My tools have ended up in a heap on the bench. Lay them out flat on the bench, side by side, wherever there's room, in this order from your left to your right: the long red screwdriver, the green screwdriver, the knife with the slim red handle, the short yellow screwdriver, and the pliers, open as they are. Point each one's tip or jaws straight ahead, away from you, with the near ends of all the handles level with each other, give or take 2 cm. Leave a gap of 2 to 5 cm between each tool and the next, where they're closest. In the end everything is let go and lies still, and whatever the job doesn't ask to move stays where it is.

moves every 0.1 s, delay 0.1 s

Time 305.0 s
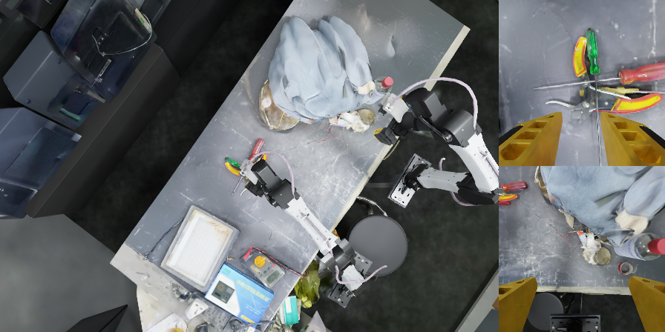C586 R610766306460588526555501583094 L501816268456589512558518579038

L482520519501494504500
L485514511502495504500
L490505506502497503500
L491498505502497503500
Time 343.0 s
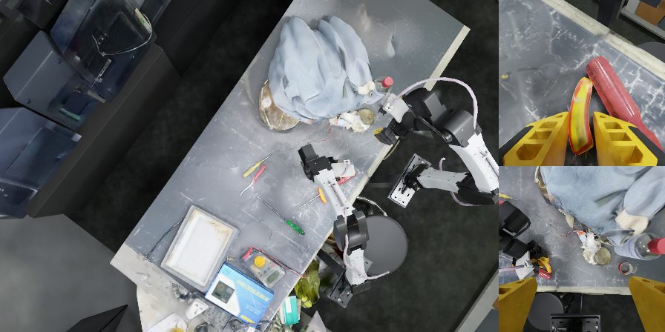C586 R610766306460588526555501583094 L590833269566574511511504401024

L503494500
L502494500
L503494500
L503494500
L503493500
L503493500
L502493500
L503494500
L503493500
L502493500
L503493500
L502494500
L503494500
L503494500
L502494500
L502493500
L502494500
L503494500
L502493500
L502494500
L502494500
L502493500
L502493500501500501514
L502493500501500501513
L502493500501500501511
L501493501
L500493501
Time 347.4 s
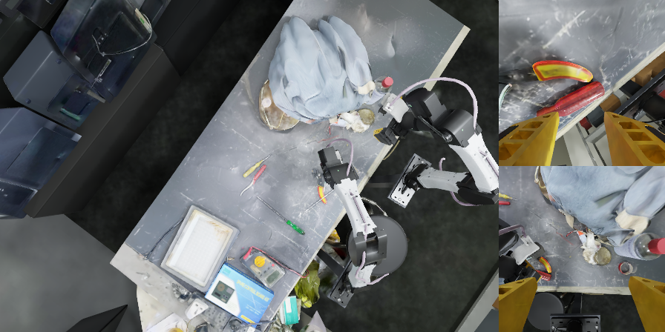C586 R610766306460588526555501583094 L592823266544590497581462544047

L491482493471423512500
L491483493473422512500
L491484494476421513506
L491485494478420514506
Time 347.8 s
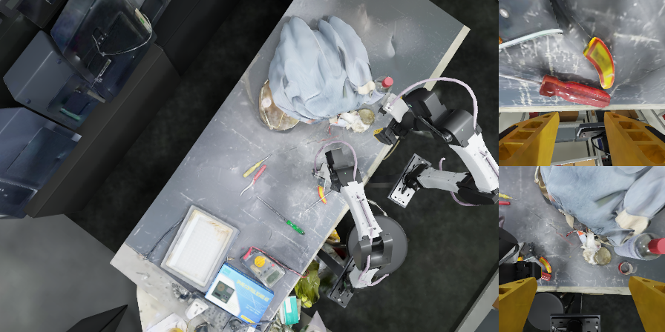C586 R610766306460588526555501583094 L591825263538592494533493594048

L490487494483429513505
L490488496487438513500
L490493498493455511500
L491496501497469509500
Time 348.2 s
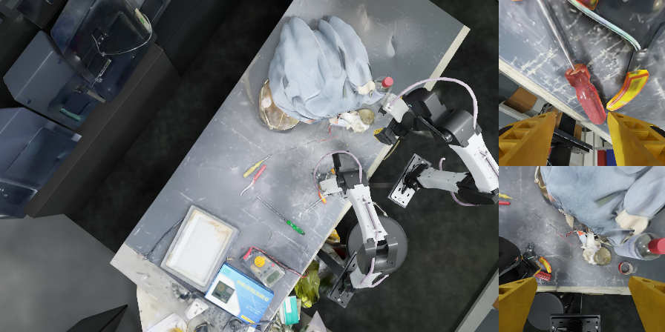C586 R610766306460588526555501583094 L591827258531595495466516593054

L491492501500481508500
L491487502502488507500
L491485503503492506500
L491484503504495506500
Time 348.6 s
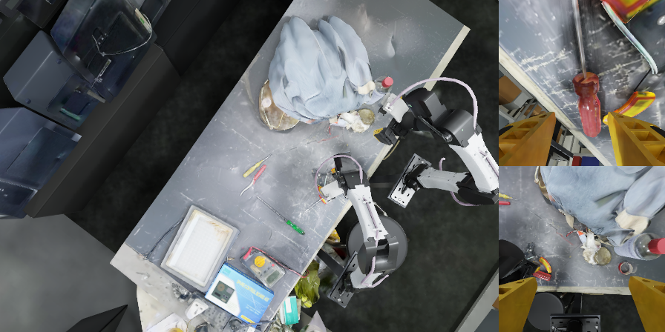C586 R610766306460588526555501583094 L590829257529595495454518587054

L491483503504496506500
L491483503504497506500
L491483503505497506500
L491483504505497506500
L492483503505497506500
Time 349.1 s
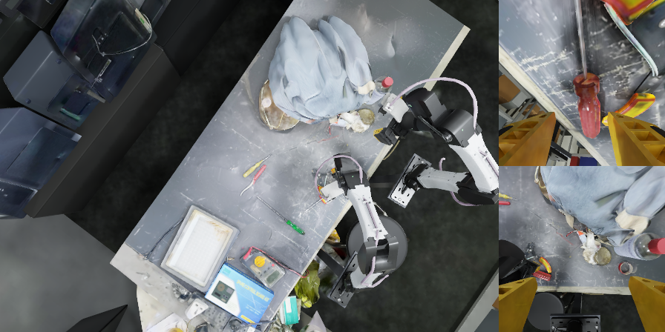C586 R610766306460588526555501583094 L590829257529596495453518586054

L492482504505497506500
L492482504505497506500
L492481504505497506500
L491481504505497505500
L491481504505497505500
L491481504505497505500
L491481504505497506500
L491481504505497506500
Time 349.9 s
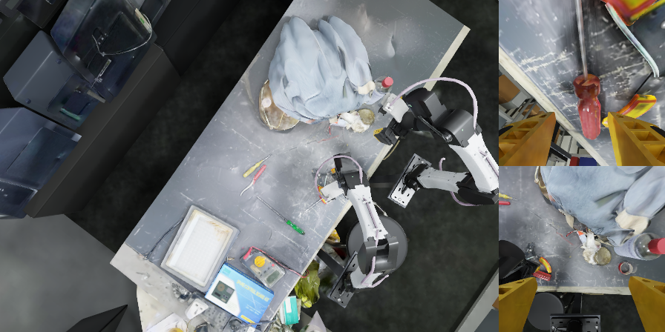C586 R610766306460588526555501583094 L590829257529596496452518586054

L492484503504497505500
L493487503503498504500
L494488503503498504500
L494488503503498504500
L494488503503498504500
L494488503503498504500
L494488504503498504500
L494488504503498504500
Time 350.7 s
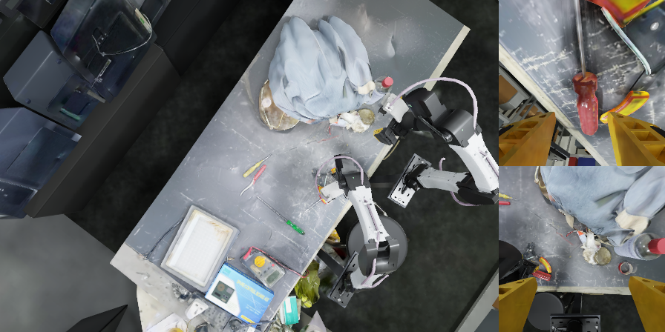C586 R610766306460588526555501583094 L590828257527596497451516586054

L495488504504498503500
L495488504504499503500
L496488503503499503500
L496490503503499502500
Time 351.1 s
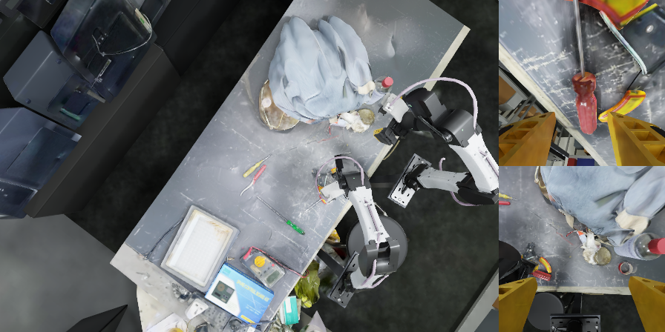C586 R610766306460588526555501583094 L589827257526596498451515586054

L496491503503499502500
L496491503503499502500
L497495503504497497500
L498499503506494491500
L501506502507493486500
L501509500507491483500
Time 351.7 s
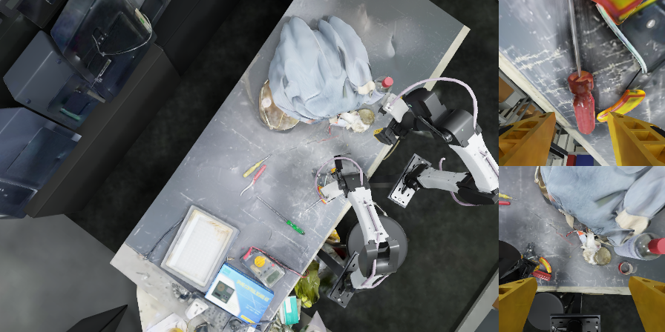C586 R610766306460588526555501583094 L590829258530596501450514586054

L503509500506493486500
L506508501504495490500
L505505502503497493500
L503504502501497496500
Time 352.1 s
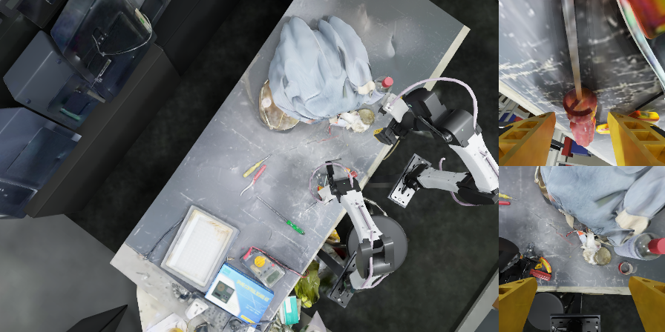C586 R610766306460588526555501583094 L590835258540591508447515584054

L501502500500497497500
L500502500500498498500
L500502499499498498500
L500502498
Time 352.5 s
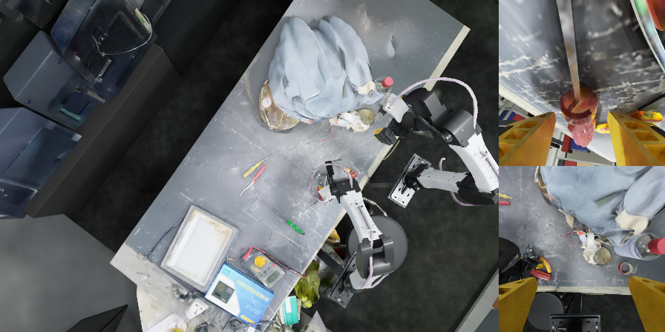C586 R610766306460588526555501583094 L591835259541591510447515583054

L500502498
L500502498
L500502498
L500502498
L500502498
L499502498
L499502498
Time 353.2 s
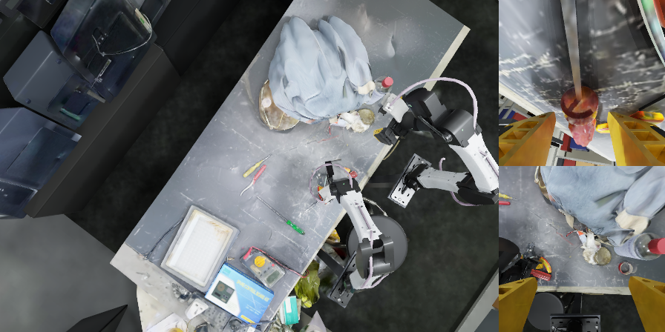C586 R610766306460588526555501583094 L591835259542590510446516583054

L499502498
L499502499
L499502499
L499502498
L499502498
L499502499
L499502498
L499502498
L499502499
L499502498
L499502499
L499502499
L499502499
L499502499
L499502498500500500460
L499502499500500500460
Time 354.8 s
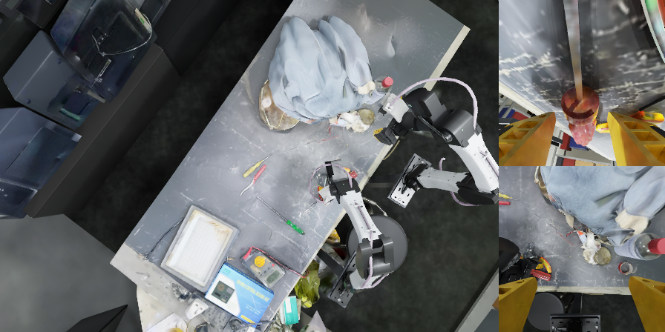C586 R610766306460588526555501583094 L591835259543590510446516583043

L499501499500500500467
L498501500500500500475
L498501500500500500475
L498501500500500500475
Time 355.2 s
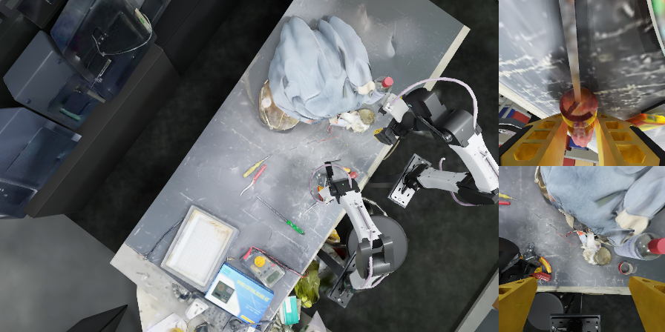C586 R610766306460588526555501583094 L591836258543590510446517583026

L498495501501500501490
L498490502503500501490
L497479505507500502490
L497469506510500503490
L486455501514506508490
L475445496517511512490
L457457478513522518490
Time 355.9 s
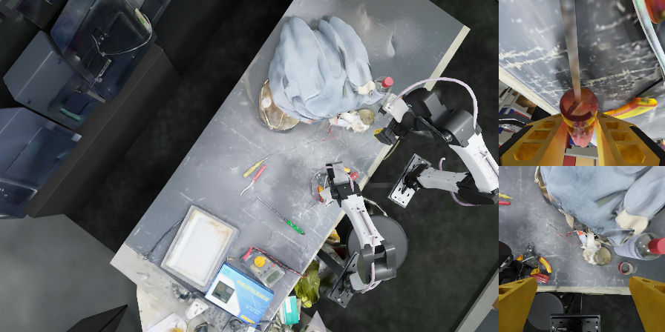C586 R610766306460588526555501583094 L589827258541590516448509585026

L445476461507531522490
L437492451501539523490
L435497447498544522490
L435495448497547519490
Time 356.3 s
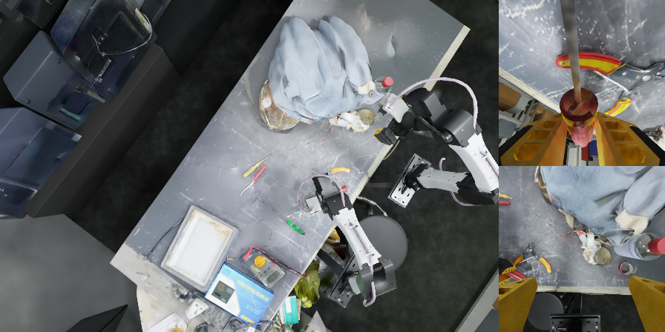C586 R610766306460588526555501583094 L574823245532594508467504594026

L434494448496549516490
L433493448494550511490
L431494450493551507490
L430496452493551502490
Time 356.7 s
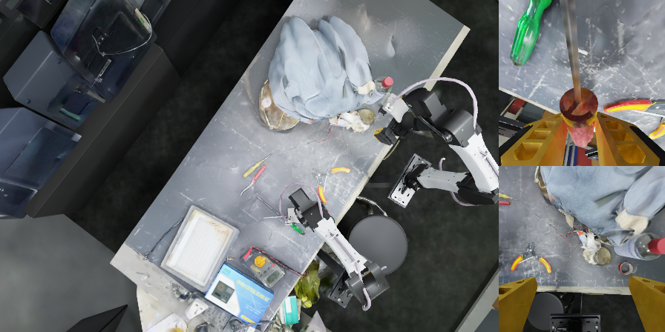C586 R610766306460588526555501583094 L556823227525596489505510599026

L431498450492551497490
L440503457493546495490
L448508465495541495490
L465513478496531496490
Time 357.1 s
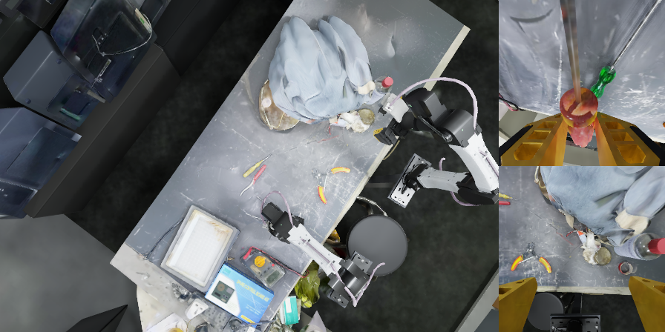C586 R610766306460588526555501583094 L538826213524593472543516589026

L476515486498522498490
L483513495499515501490
L486512498500510503490
L491510497498507502490
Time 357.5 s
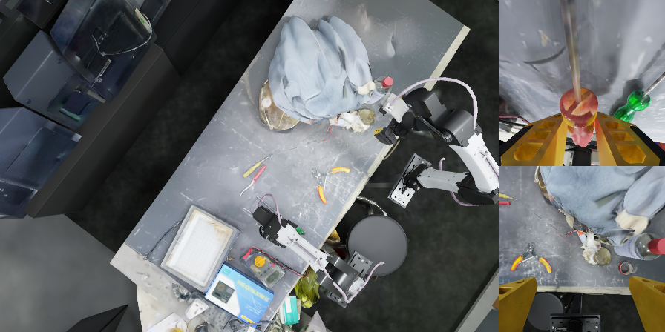C586 R610766306460588526555501583094 L533832210522592466560514579026

L494509496498505501490
L495506496498504501490
L495502496498504502490
L494500496498503502490
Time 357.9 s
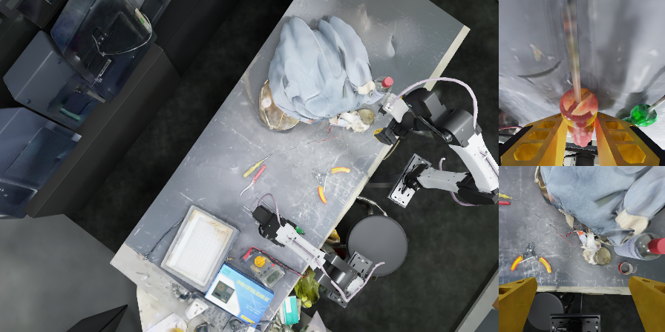C586 R610766306460588526555501583094 L533835210522592466562514578026

L494499497498503502490
L494499497498503502490
L494499497498503502490
L494499497498503502490
L494499497498503502490
L494499497498503502490
L494499498498503502490
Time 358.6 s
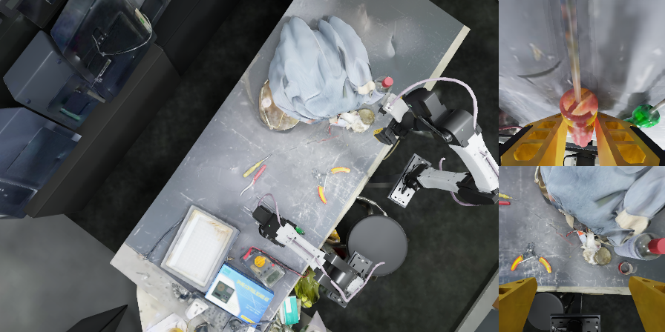C586 R610766306460588526555501583094 L533835209521591465562515577026

L495499499
L496499500
L496498501
L497498502
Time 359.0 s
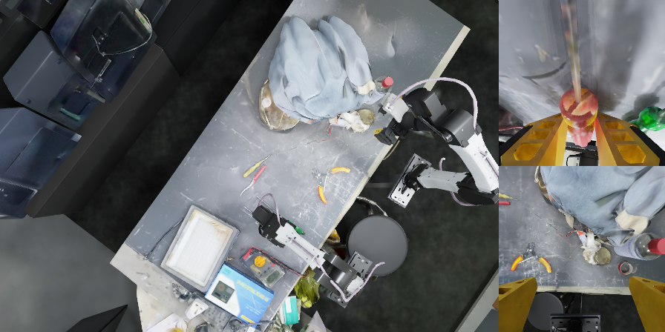C586 R610766306460588526555501583094 L532835208520591463563516576026

L497498502
L497498502
L497498502
L497498502
L497499502
L497499502
L497498502
L497499502
L497499502
L497499502
L497498502
L497498503501500501520
L498499502501500501520
L498499502501500500516
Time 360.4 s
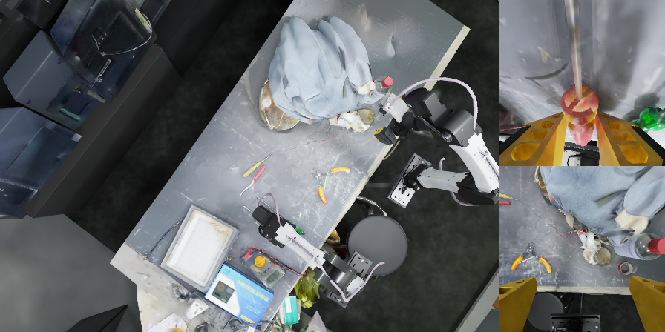C586 R610766306460588526555501583094 L532835208520591463564517575036

L499499501
L499499501
hold
L498492502502499502500
L496485503504499505500
L491467508509501510500
L487450512514503515500
L476449532521520514500
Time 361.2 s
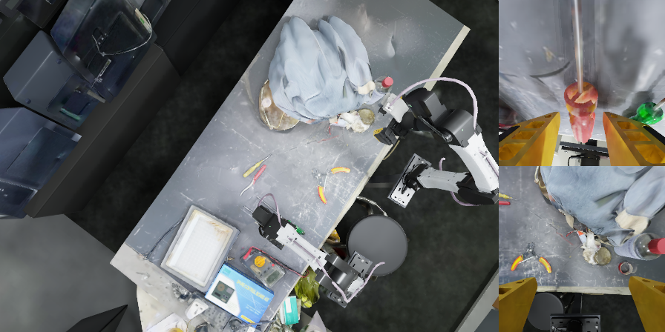C586 R610766306460588526555501583094 L531832209516592466564517575044

L467458549525537510500
L465477562523553505494
L468490567521562501494
L471501571517568501493
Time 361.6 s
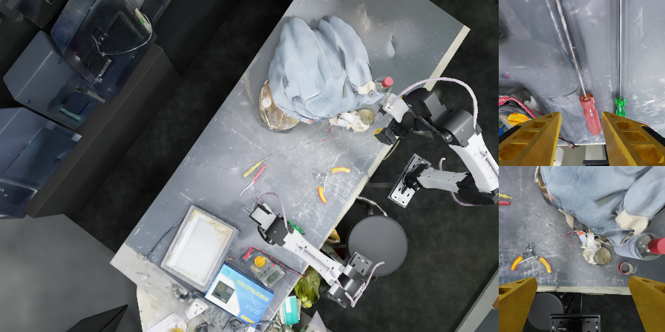C586 R610766306460588526555501583094 L519818222495599486583512554040

L474505572516571503500
L474502573516572507495
L474499574516573510500
L476499573515571513495
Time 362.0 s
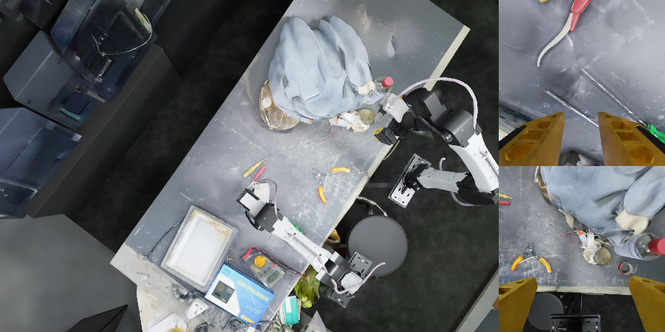C586 R610766306460588526555501583094 L508819241487599507599513493033

L477501572515570516500
L485507561512558514500
L491512551509548511500
L501515537506532506500
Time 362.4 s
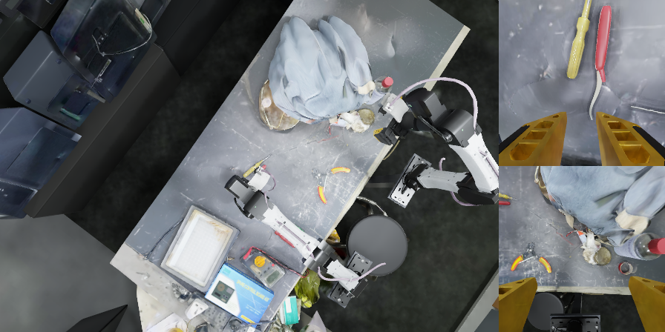C586 R610766306460588526555501583094 L498821258483595528574531440030

L507516527505520502500
L510509519504512499500
L511503515504507498500
L511502513503505497500
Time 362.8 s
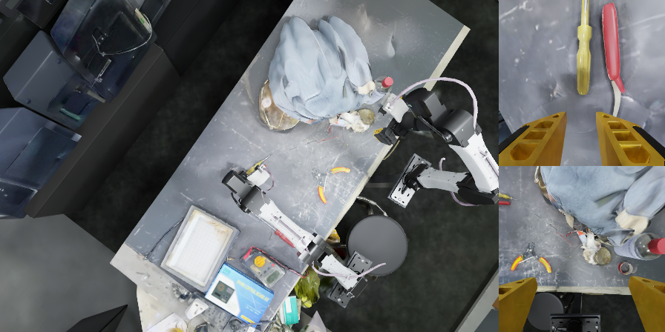C586 R610766306460588526555501583094 L497826262484593533560536428030

L512502512503504497500
L511502512503504497500
L512502511503504497500
L512502512503504497500
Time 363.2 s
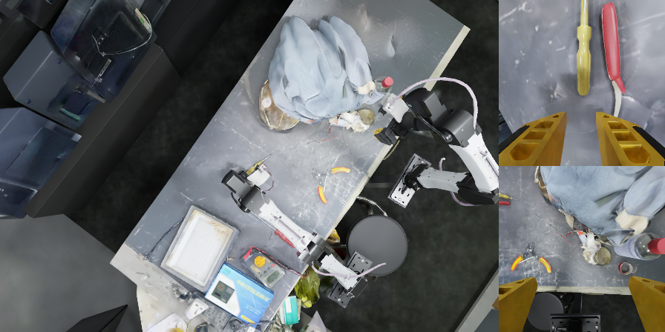C586 R610766306460588526555501583094 L497826263484593533559536428030

L512502512503503497500
L512502512503503497500
L512502511503503497500
L511502511503503497500
L512502511503503496500
L512503510503503496500
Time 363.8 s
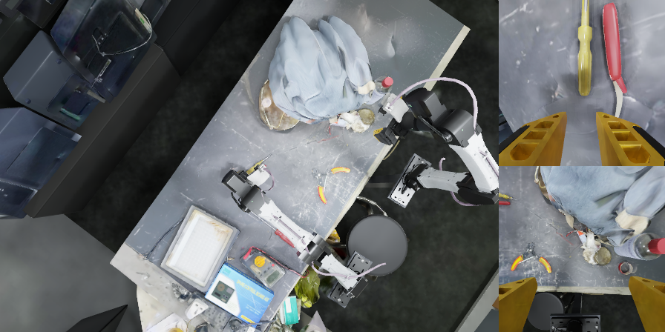C586 R610766306460588526555501583094 L497826263484593533558536427030

L512502511503503496500
L512503510503503496500
L512502510503503496500
L512502510503503496500
L512502510503503496500
L512502510503503497500
L512503510503503496500
L511503508502502497500
L509501507502502497500
L509502506501502497500
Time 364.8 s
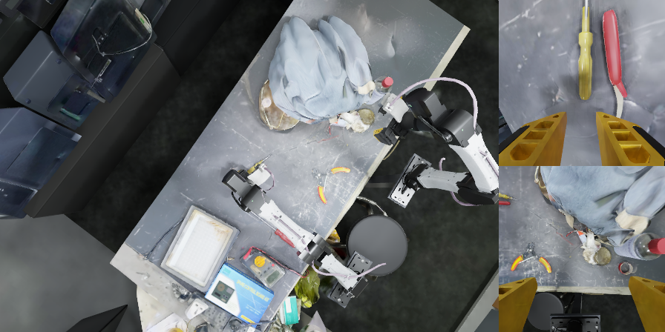C586 R610766306460588526555501583094 L497826264485593534558537427030

L509501507501502498500
L508501507502502498500
L508501507502502498500
L508501507501502498500
L508501507501502498500
L508506510502502499500
L509512513502502501500
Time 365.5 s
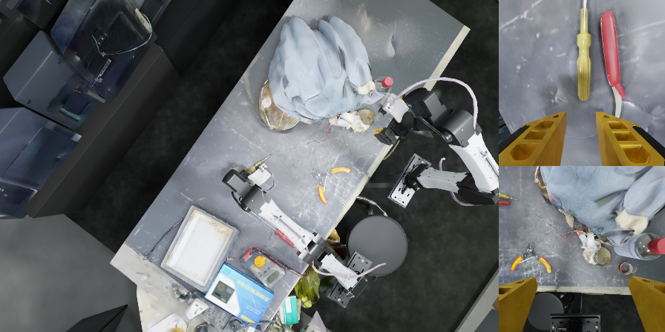C586 R610766306460588526555501583094 L498826264485593534558536427030

L510518513
L512517509
L507509509
L506510506
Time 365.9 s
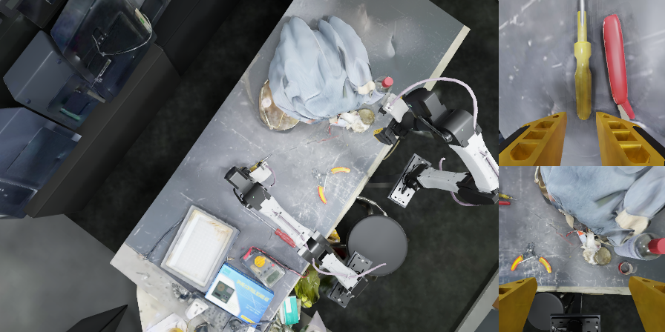C586 R610766306460588526555501583094 L499832267485592536556538426030

L506511504
L507511504
L507509504
L508510503
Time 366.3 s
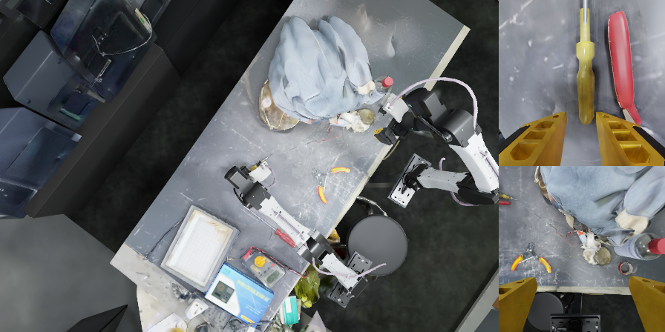C586 R610766306460588526555501583094 L498833267484592537556539427030

L508510503
L507509503
L507508503
L507508503
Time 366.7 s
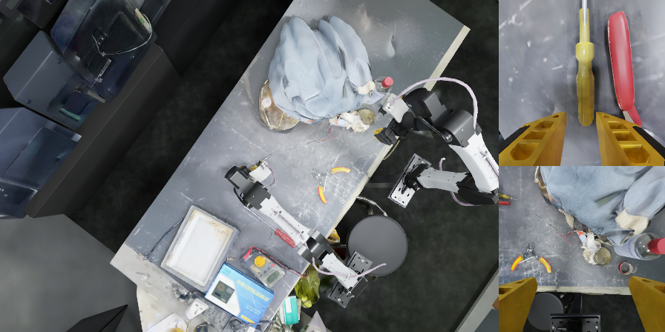C586 R610766306460588526555501583094 L498833268484592537556539427030

L507508503
L507508503
L507508503
L507508503
L507508503
L507508503
L507508503
L507508502
L505508501
L505507501
L504507501
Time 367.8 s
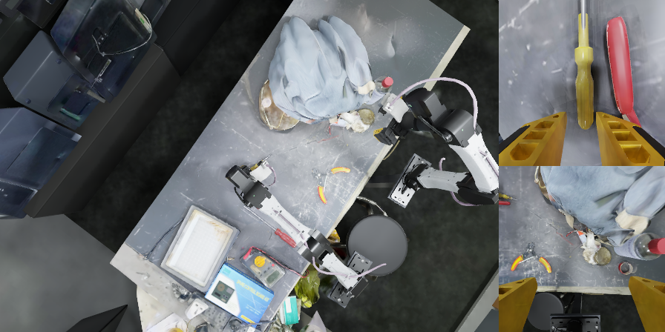C586 R610766306460588526555501583094 L499833268484592537555539426030

L504507501
L504506501
L505507501
L504506501
L504507501
L504507501
L504506501
L504506501
L504508500
L504509499
L504509499
L504507499
L504507499
L504507499
L505507499
L504507499
L505507498
L505507498
L505507498500499498470
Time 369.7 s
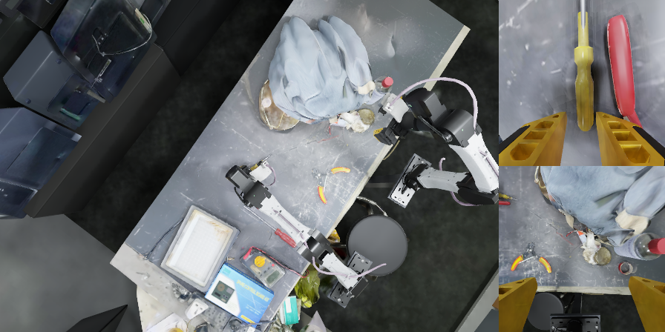C586 R610766306460588526555501583094 L499834268484592537555539427030

L505507498500499498470
L506505498499499498485
L506505497499499498485
L506505497499499498485
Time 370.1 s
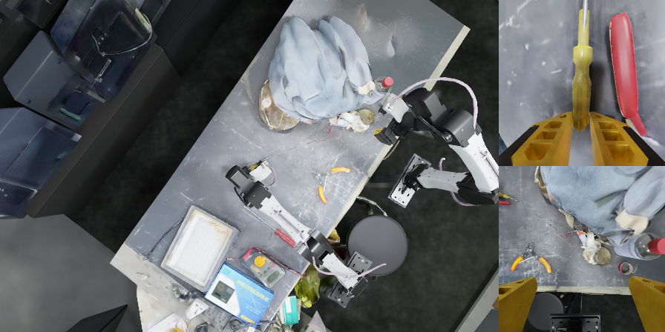C586 R610766306460588526555501583094 L498835268483591538555540427016

L505500498
L505494498500499499490
L503483500502499501490
L503474500503499502490
L511460496504491500490
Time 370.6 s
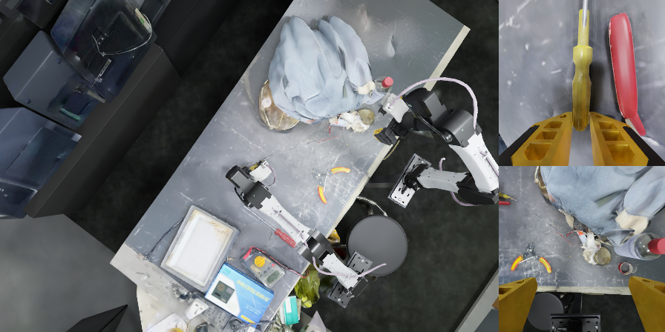C586 R610766306460588526555501583094 L499835268483591538555540427016

L519447492506484499490
L534449485506470494490
L546456481506460490490
L555470476504453485490
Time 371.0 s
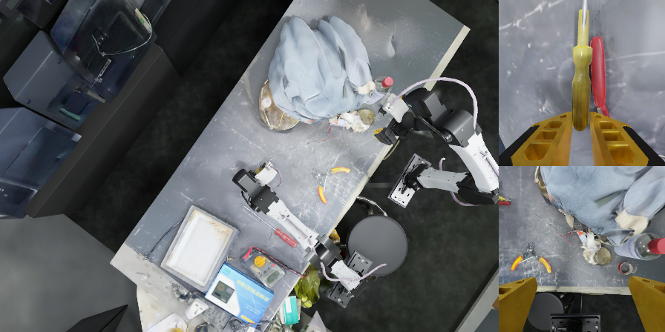C586 R610766306460588526555501583094 L506828264482592535569537437016

L557481472502449483490
L556487469502445484490
L555486468501443486490
L555484469502443489490
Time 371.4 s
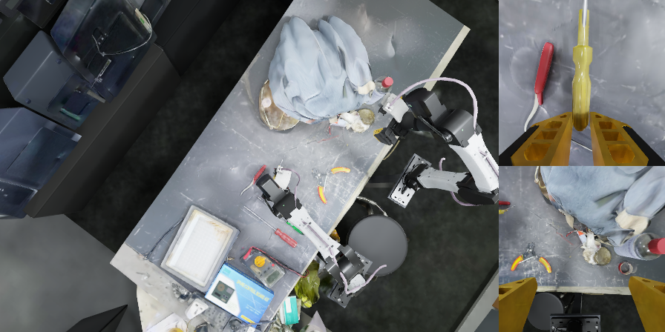C586 R610766306460588526555501583094 L526826255485596522595521476016

L555484469502443491490
L556486468501444493490
L555488467501445495490
L554490466500447497490
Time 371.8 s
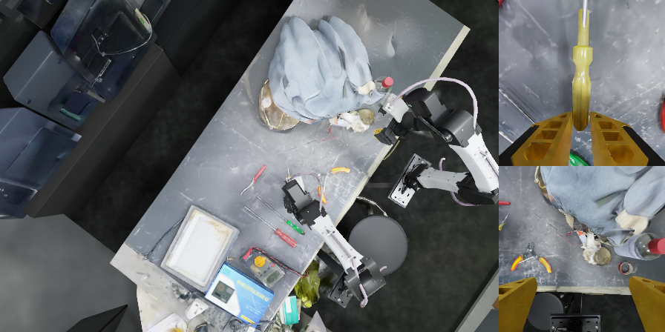C586 R610766306460588526555501583094 L545824245486598511596510525016

L553492465500449498490
L543499471501456500490
L535506475501462502490
L520513482501472503490
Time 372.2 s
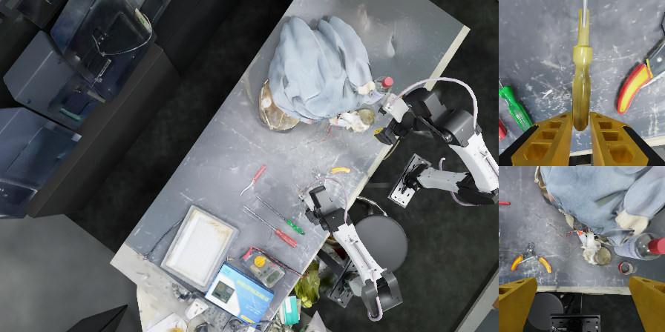C586 R610766306460588526555501583094 L562825235488599502577509563016

L509516489502480504490
L501513494503487504490
L499511496502493503490
L499509496501496503490
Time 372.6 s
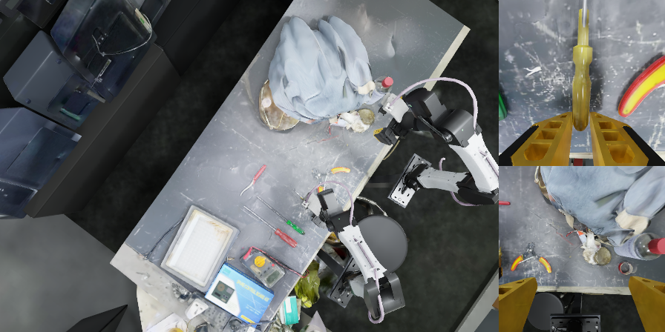C586 R610766306460588526555501583094 L566831232486599500564509576016

L499508496500498502490
L499506495499498502490
L499504496
L499502496
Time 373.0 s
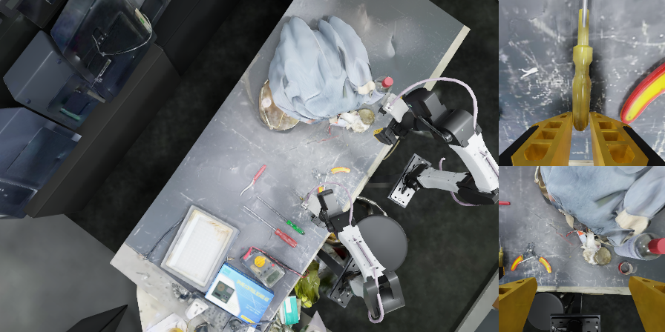C586 R610766306460588526555501583094 L565833233486599501563508577016

L499502496
L499502496
L499502496
L499502496
L499502496
L500501497
hold
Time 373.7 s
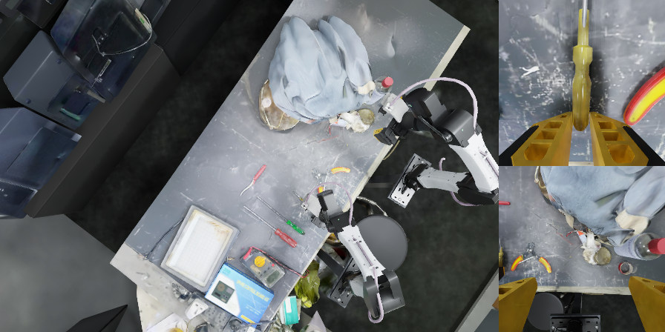C586 R610766306460588526555501583094 L565834232485599500562509578016

hold
hold
hold
L499499500500500500520
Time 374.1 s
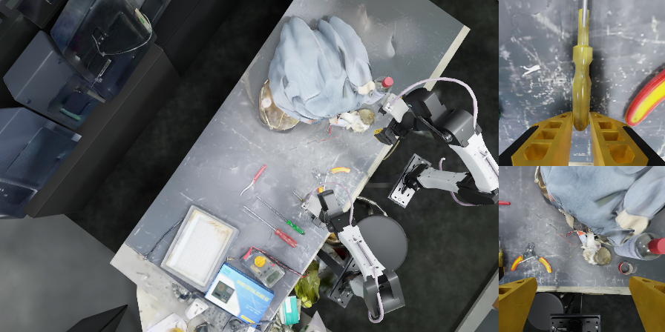C586 R610766306460588526555501583094 L565834232484599500562510578016

L499499500500500500520
L500499500500500500516
hold
hold
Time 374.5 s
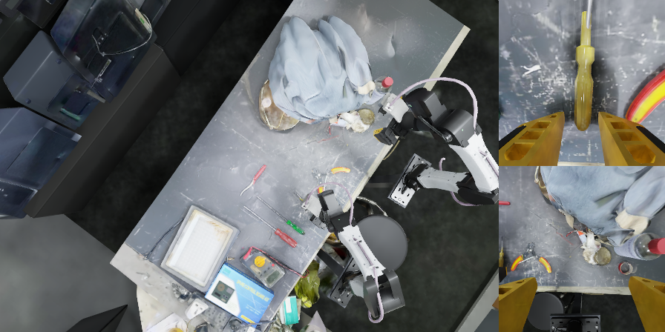C586 R610766306460588526555501583094 L565834231484599500562510578035

hold
R497495499500498500500 L499490502504500501500
R494489498500496500500 L498481505507500503500
R476496492500486501494 L495458508515500506500
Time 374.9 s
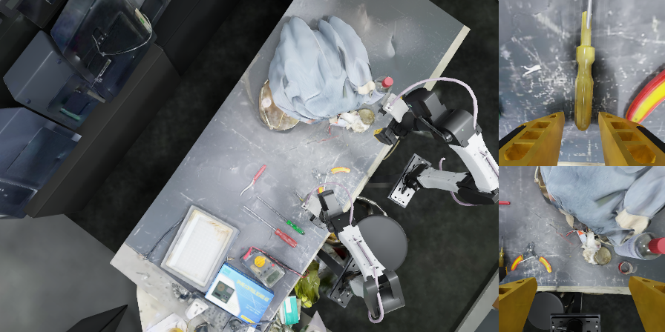C586 R610766305460588525555501583094 L565833232484599500562510578035

R459506487501477502494 L492439511521500508500
R443522479500468502490 L483428495519501508500
R437532475499463502493 L476427477512501506500
R437542471497461501490 L467427467508501505500
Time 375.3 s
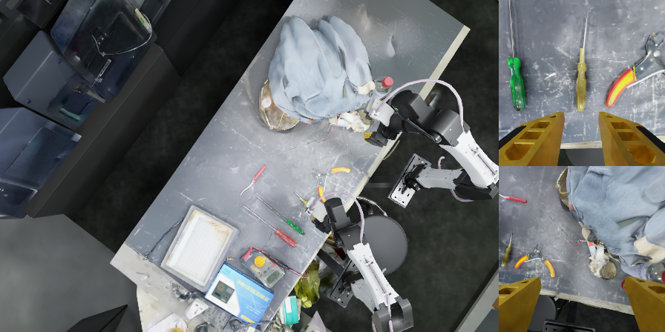C586 R597768303453586518535499594084 L563816230477596517561501580035

R437544470497461501493 L463425469508503505500
R437544469498462502490 L464425467507504506500
R437543467498463502493 L465426466507505506500
R438543467498464503490 L466426464506505507500
